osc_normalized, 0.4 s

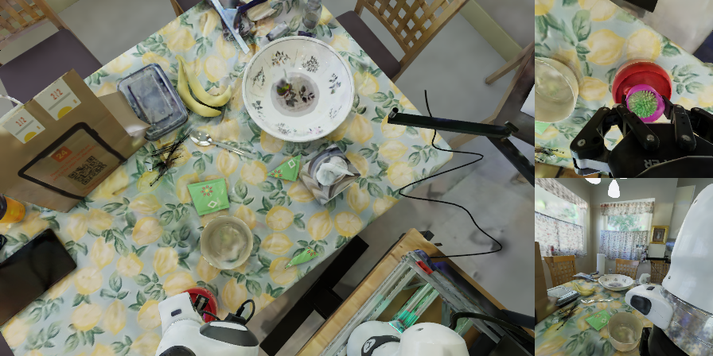R 385 249 102, 13 4 -99, -32 95 0, 58. Camera 364 -5 1060, 13 -14 -98, -73 -68 0

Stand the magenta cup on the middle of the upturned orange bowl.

[0.002, -0.002, 0.000, -0.002, 0.003, 0.005, 0.61]
